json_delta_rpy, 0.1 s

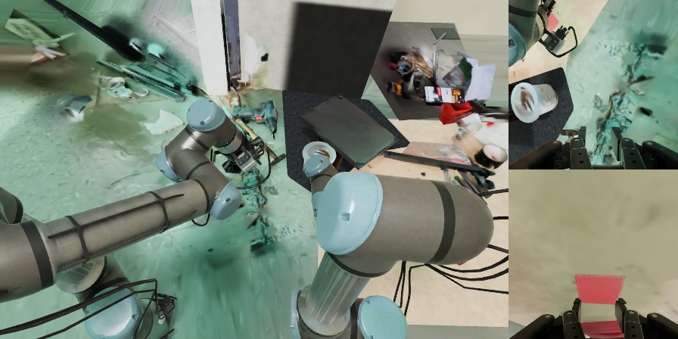R 319 -383 37, -27 -66 -70, 94 -33 -5, 46. L 427 1 210, 23 -35 -91, -48 77 -42, 34. Camera -117 1 966, 57 -1 -82, 2 -100 2

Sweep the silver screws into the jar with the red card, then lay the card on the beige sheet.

{"right": {"position": {"x": -0.4, "y": 0.2, "z": -3.3}, "grip": 0.06}, "left": {"grip": 0.40}}
